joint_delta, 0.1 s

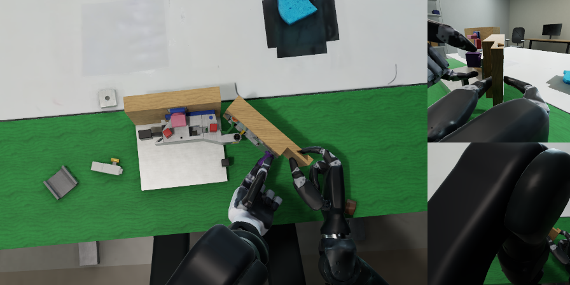R joints -6 -27 37 -18 27 4 -47, 420 -139 93, 65 76 4, 76 -65 1, 14, tips 6 100 171, 8 134 185, -6 94 121, -25 98 124, -43 98 120. L joints -128 -12 -140 -19 91 -18 -21, 410 -78 112, 89 -46 -3, 5 16 -99, 40, tips 5 112 164, 5 175 168, 14 113 108, 34 116 106, 51 119 104. Camera 306 23 1218, 13 -1 -99, -5 -100 0

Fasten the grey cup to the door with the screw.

R500500500500500500500486t500500500i500500500l500500500 L522568502498550565529507t500501500i500500500
